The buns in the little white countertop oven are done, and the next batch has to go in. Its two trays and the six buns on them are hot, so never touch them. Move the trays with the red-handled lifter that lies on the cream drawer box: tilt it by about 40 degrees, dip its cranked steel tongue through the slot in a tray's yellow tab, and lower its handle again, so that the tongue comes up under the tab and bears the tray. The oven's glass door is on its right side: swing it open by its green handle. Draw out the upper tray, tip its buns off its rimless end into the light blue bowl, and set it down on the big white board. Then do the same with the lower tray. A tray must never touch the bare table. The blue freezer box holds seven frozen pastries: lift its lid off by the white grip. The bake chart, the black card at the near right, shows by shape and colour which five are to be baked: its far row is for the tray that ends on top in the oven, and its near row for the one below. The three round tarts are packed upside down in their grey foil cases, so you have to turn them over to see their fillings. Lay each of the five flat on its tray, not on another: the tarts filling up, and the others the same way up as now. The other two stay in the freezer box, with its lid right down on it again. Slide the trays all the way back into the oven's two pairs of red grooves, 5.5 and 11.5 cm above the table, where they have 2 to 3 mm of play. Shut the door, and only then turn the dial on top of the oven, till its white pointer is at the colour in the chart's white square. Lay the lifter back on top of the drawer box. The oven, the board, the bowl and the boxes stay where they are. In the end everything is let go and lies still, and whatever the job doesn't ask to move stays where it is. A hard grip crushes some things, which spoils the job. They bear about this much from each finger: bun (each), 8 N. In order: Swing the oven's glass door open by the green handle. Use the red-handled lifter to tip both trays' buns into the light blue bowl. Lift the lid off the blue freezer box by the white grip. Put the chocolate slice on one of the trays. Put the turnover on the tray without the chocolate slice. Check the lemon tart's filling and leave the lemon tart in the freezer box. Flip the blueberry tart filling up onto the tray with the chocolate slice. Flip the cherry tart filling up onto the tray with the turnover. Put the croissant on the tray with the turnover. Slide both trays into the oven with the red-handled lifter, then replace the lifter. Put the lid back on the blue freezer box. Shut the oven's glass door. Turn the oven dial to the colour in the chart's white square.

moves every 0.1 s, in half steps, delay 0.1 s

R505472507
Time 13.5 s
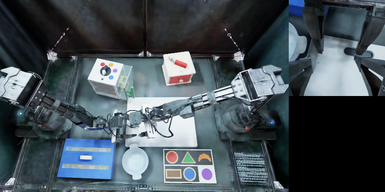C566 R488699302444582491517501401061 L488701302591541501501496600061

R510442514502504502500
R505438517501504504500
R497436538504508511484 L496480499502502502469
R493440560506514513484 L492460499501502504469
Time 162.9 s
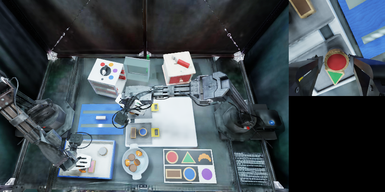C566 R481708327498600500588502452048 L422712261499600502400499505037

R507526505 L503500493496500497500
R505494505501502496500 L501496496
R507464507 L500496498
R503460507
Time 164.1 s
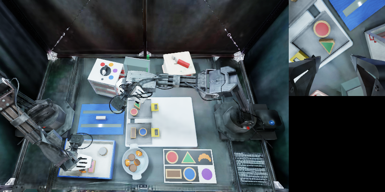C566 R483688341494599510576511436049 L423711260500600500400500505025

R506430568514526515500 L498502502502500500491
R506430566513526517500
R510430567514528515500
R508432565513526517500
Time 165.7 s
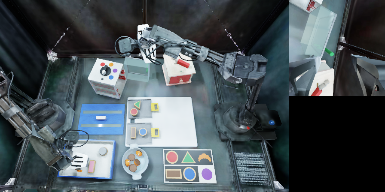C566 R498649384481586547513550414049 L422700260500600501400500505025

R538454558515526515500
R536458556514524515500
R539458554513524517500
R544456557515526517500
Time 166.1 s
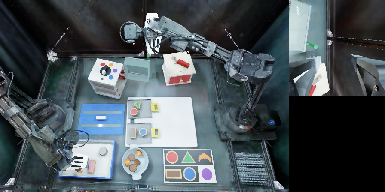C566 R505641392481581556496556417049 L423699260500600501400500505025

R539460550515522515500
R543460553515522515500
R545460555517524517500
R543462551515522515500
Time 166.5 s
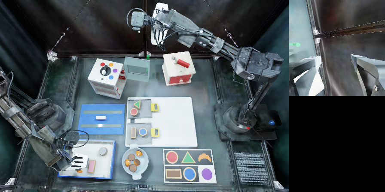C566 R512634401482574565479562424049 L423699260500600501400500505025

R547462552515522517500
R549460554517522517500
R546464549517520515500
R548464550517520515500
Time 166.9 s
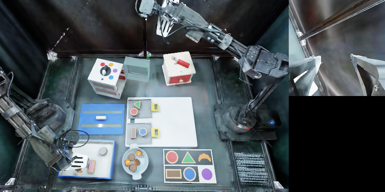C566 R521626410484565574462565435049 L423699260500600501400500505025

R552466550519520520500
R548470546517518517500
R552468548519518518500
R554470549521518518500
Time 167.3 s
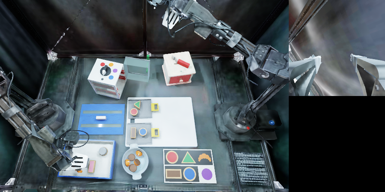C566 R528621416485557581449566445049 L423699260500600501400500505025

R549474544519514516500
R555476545521512516500
R559478546523512520500
R550484540521510518500
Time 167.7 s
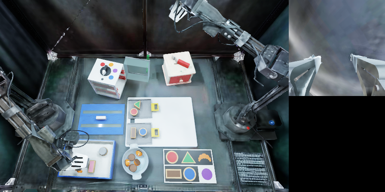C566 R538615423486544589437565458049 L423699260500600501400500505025

R554496539523504520500
R560508538524500523500
R545510531517498515500
R536534515512490514500
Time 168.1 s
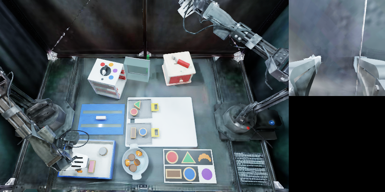C566 R549614429484530594427560468049 L423699260500600501400500505025

R526564501507482518500
R523566498505480517500
R516574491498480512500
R506582481492478509500
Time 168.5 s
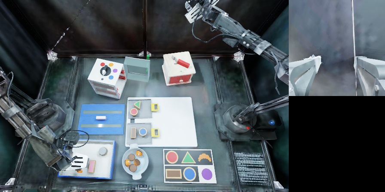C566 R553622428471524593424553462049 L423699260500600501400500505025

R501590472488476508500
R500568480491484504500
R498568477487486504500
R498578469485484503500
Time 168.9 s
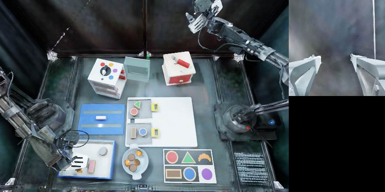C566 R554632423460526588426547452049 L423699260500600501400500505025

R499588463480482507500
R500568476485488505500
R499566471485488505500
R501572464480488507500
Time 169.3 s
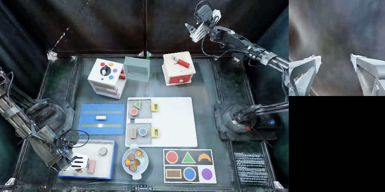C566 R554642417451531581430541442049 L423699260500600501400500505025

R500584455478484508500
R500566469483490505500
R500564465481490505500
R500572455477488506500
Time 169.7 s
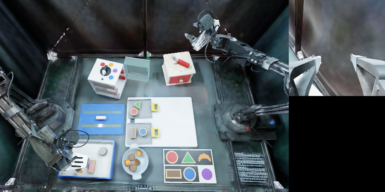C566 R554651410444536574433532433049 L423699260500600501400500505025

R500582445475484505500
R501564464481490503500
R501562460479490504500
R501568449475490505500
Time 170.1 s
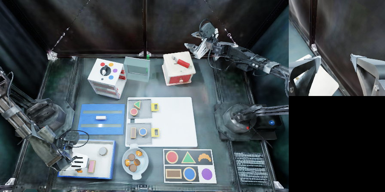C566 R554661401436541565438521425049 L423699260500600501400500505025

R503572442474488507500
R502560456479490504500
R501552462481494505500
R502548466481494503500
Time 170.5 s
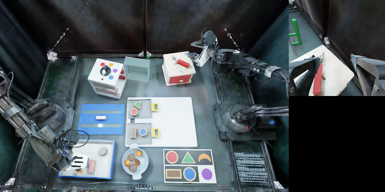C566 R554667394432545558441513420049 L423699260500600501400500505025

R502546466481496503500
R501542472481496503500
R500538476484496501500
R502534480486496501500
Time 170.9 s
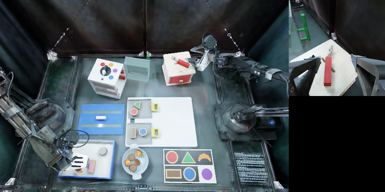C566 R554671389429547553444507418049 L423699260500600501400500505025

R503532482488498500500
R503532484487498502500
R501532482487498502500
R503532484487498502500
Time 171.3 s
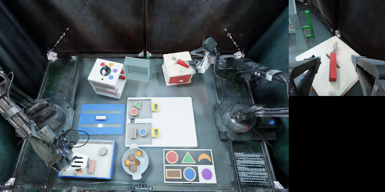C566 R554673386427547550445504417049 L423699260500600501400500505025

R500526488490500500500
R501524494492500499500
R501522496492500499500
R501520496492500500500
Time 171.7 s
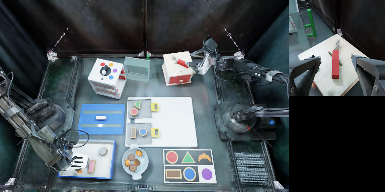C566 R554674385427548549446503416049 L423699260500600501400500505025

R499520496492500499500
R500522498492502499500
R502520498492500499500
R501514496
R500506498
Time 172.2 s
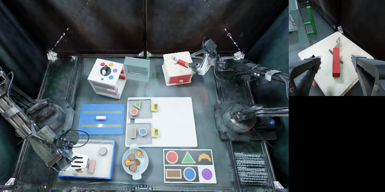C566 R554676385427550547446500416049 L423699260500600501400500505025

hold
hold
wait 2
R482518511 L528496503500496500490
R463536522502498500500 L558492505500492500490
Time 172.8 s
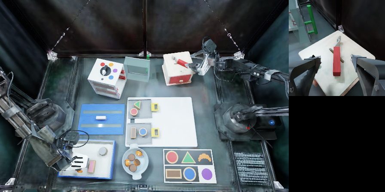C566 R554677385428550547445499417049 L423699260500600500400500505025

R462528517 L556492506500492500490
R469516515 L563494512500492500490
R474508518 L571492513500492500490
R475510516 L584490520500490500490
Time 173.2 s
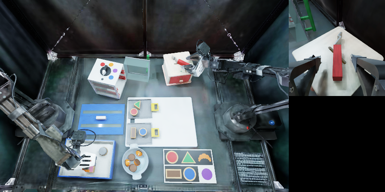C566 R550684387427551546446499416049 L434698261500600500400500500025

R479500512 L558492517500492500490
R480498510 L558494519500492500490
R479500512 L563494522500494500490
R479504512 L579492533500490500490
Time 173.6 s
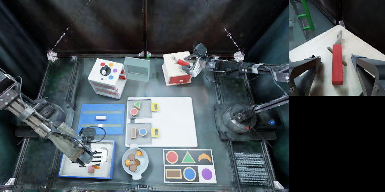C566 R548687389428551547445499416049 L445696264500600500400500496025

R482496511 L556494525500492500490
R491494504 L554494528500492500490
R498496498 L561494534500494500490
R502496498502498498500 L574492542500490500490
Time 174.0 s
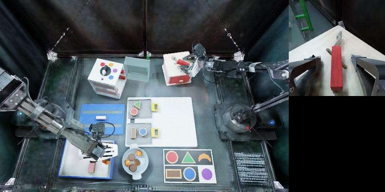C566 R547688389427550547445499416049 L456696270500600500400500491025

R503496496 L553494534500492500490
R502494498 L550494536500494500490
R502494498 L555496541500494498490
R500494498 L567496555500490498490
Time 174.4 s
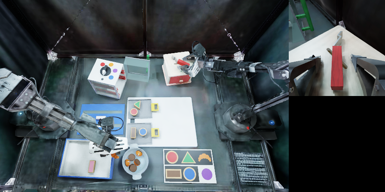C566 R547688389427550547446499416049 L464695275499600500401500487025

R500496498 L549496542500492498490
R500494500 L547494543500494500490
R500496498 L552494550500494500490
R500496500 L560494562500492498490
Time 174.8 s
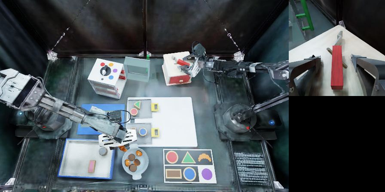C566 R547688389427550547446499416049 L473695283499600500401499483025

R498494500 L544494547500494498490
L540494548500494498490
L543496555500494498490
L552496571500492498490
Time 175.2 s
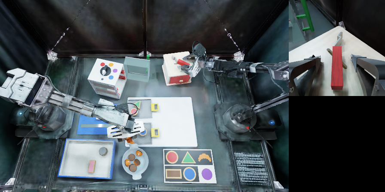C566 R547687389427550547446500416049 L480695291500600500402500480025

L538494556500494498490
R498500500500500502460 L535494553500494498490
R498500500500500500460 L536494560500494498490
R500502500500500500465 L543496575500492498490
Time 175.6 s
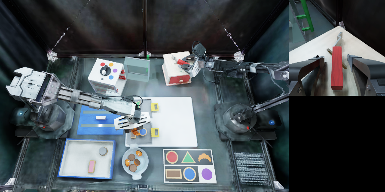C566 R547687389427550547446500416016 L486696300499600501403500476025

R500500500500500500484 L532494559500492498490
R502502500500500500485 L528494558500494498490
R498502498500500500485 L531494563500494498490
R498502498500500500485 L532494577500494498490
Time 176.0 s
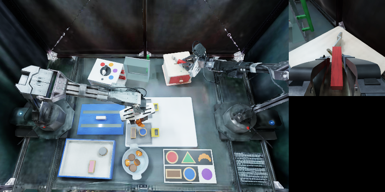C566 R547687389427550547446500416016 L491696311499600501404499472025

L525494562500494498490
L521500561500494498490
L522508565500494498490
L519506561500494498490
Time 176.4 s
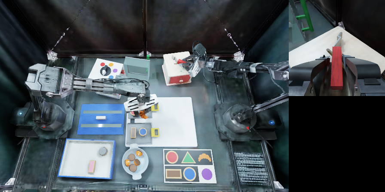C566 R547687389427550547445500416016 L495698321499600501405499469025

L514524545500494498490
L510544524
L508534510
R500482500 L500514508
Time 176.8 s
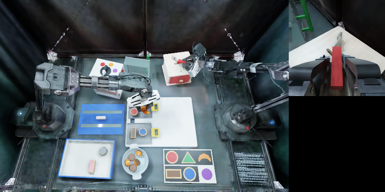C566 R547687389427550547445500416016 L497704326500600501406500467025

R500464500 L497502507
R499462504 L495500507
R498456510 L495500507
R496454511 L495498507
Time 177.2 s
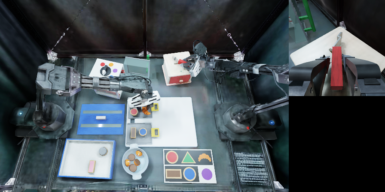C566 R548684387428552546446498416016 L497704326499600500406500467025

R497454514 L497496506
R497460514 L499496504
R497462514 L500494500
R497464514 L500494500
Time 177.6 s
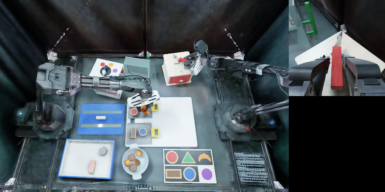C566 R547680387427552545446499416016 L497705327499600500406499467025

R499462516506502503490
R499464514 L500496500
R499470516 L502494500
R499474516 L502496500
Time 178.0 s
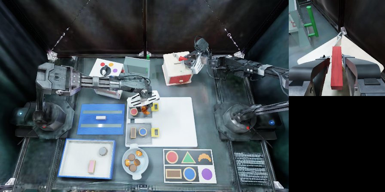C566 R547677387427551545447499415016 L496704327499600500406499467025

R499478516
R499478516
R499480516
R499478516
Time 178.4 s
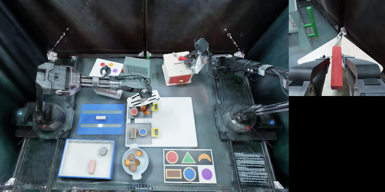C566 R547677388427551546447499415016 L496704327499600501406499467025

R500486510
R502490509
R501496504
hold
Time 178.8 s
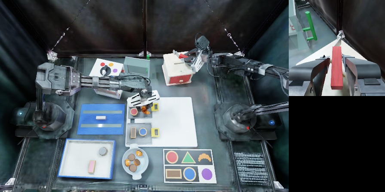C566 R547675389427550547446500416016 L496704327499600501406499467025

hold
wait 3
L500518500
L500536500
R495488517509502496490 L498548500
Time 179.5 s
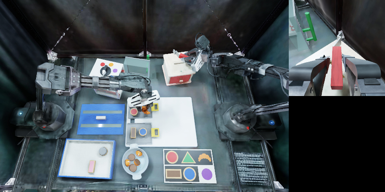C566 R547675389427550547446500416016 L498705327501600501406502467025

R490474533518504491490 L490560498
R481458547529506485490 L488546500
R470448549534506482490 L488534498
R475462534523504486490 L488524498
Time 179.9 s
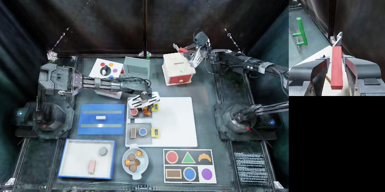C566 R545667397433546558443517420016 L498709327502600501406502467025

R476462532521506486490 L488522500499500506514
R475452536528506481490 L488522498499500506510
R475462526521504486490 L488522500499500506506
R472462521521506484490 L490516498
